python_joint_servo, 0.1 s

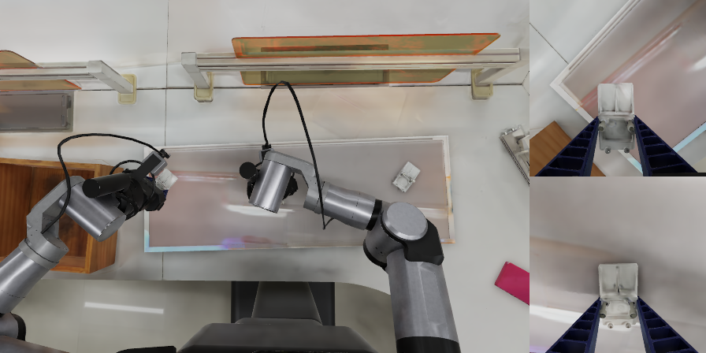R joints -66 -17 67 -76 -59 85 -30, 317 6 48, 0 1 -100, 19 -98 -1, 44. L joints -24 85 -33 -117 74 61 90, 331 320 146, 21 -15 -97, -64 -77 -2, 44. Camera 304 3 1011, 6 4 -100, 0 -100 -4
right.servo_j([-1.146, -0.293, 1.172, -1.334, -1.029, 1.480, -0.524])
right.gripper.move(0.044)
left.servo_j([-0.420, 1.485, -0.585, -2.042, 1.298, 1.073, 1.571])
left.gripper.move(0.044)

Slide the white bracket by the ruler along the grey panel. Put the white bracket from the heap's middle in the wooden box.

right.servo_j([-1.144, -0.295, 1.174, -1.334, -1.028, 1.478, -0.525])
right.gripper.move(0.078)
left.servo_j([-0.331, 1.603, -0.528, -2.062, 1.348, 0.999, 1.502])
left.gripper.move(0.000)
